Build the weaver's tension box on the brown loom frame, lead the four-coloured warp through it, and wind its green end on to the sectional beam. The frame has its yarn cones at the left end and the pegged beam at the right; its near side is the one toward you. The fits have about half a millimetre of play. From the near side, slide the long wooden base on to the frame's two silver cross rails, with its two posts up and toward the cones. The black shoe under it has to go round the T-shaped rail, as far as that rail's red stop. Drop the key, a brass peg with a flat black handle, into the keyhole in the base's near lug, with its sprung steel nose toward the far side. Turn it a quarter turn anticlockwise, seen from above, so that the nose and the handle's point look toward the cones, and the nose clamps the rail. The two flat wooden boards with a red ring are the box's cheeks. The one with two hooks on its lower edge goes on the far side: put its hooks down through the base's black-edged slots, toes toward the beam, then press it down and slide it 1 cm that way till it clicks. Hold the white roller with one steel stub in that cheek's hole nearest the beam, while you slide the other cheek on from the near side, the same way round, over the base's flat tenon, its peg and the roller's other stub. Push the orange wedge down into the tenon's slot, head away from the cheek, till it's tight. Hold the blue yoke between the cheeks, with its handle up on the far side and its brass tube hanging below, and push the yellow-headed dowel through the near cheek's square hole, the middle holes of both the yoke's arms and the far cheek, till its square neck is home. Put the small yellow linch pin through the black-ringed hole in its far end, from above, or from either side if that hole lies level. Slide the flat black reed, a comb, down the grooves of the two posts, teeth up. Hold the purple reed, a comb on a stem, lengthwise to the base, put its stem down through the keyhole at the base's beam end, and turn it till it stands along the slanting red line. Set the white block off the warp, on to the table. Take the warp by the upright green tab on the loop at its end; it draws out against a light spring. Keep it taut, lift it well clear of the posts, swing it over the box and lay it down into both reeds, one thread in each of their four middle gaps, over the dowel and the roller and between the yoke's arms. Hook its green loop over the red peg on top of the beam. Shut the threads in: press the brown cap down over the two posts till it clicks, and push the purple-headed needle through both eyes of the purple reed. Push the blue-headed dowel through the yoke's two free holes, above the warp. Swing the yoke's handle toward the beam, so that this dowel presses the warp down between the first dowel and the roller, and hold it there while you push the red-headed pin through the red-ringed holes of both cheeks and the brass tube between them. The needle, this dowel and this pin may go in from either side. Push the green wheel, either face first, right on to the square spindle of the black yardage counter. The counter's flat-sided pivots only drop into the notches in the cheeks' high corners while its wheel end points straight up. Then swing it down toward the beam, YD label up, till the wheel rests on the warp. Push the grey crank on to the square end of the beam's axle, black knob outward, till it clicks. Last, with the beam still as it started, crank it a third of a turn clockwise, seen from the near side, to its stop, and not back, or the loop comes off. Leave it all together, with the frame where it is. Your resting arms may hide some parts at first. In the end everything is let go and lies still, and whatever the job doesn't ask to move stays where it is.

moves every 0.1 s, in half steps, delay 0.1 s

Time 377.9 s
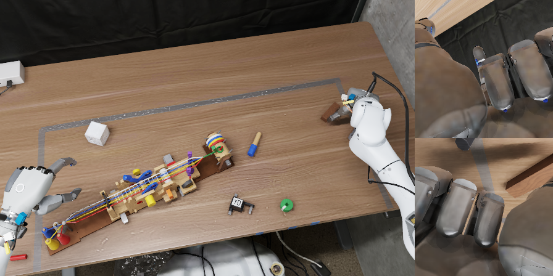C562 R611772417496600495432494427092e618703297 L417727342534578552487449585057e404684210

R500514500
R500526498
R499530496
R499526496
R498520498
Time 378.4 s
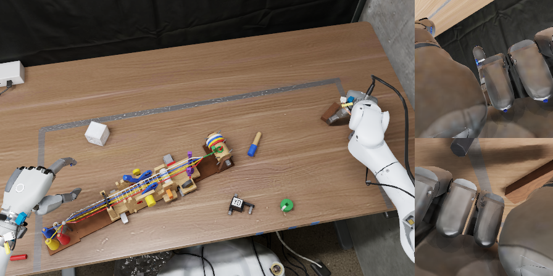C562 R611776417495600496431494427092e617704297 L417727342534578552487449585057e404684210

R499520496
R498518498
R498514498
R498510498500500502490
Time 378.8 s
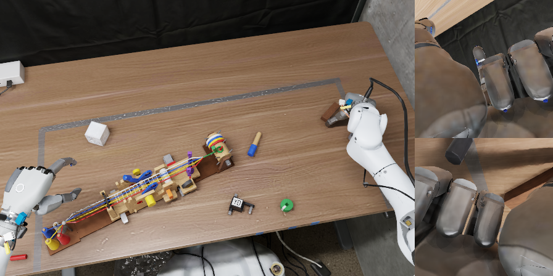C562 R611779416495600495431493428092e616705297 L417727342534578552487449585057e404684210

R498510498500500500490
R500508498
R500506498
R500504498500500500460
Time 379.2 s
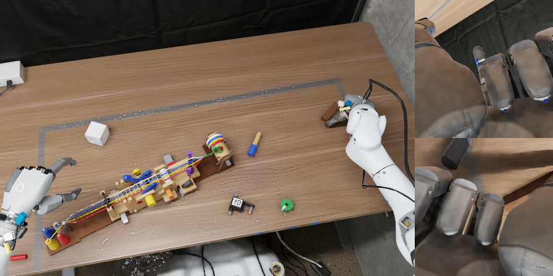C562 R610780417495600496431493427084e616705297 L417727342534578552487449585057e404684210

R500504498500500500460
R499506496498500502460
R499506496498500502460
R498504498498500500478
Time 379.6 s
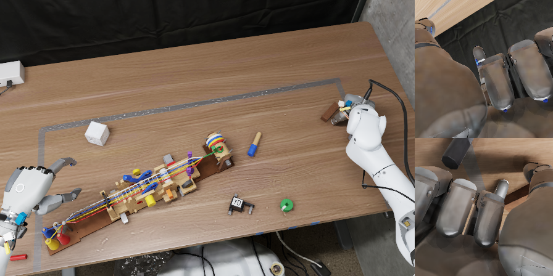C562 R611780416495600495431493428000e616705297 L417727342534578552487449585057e404684210

hold
hold
hold
hold
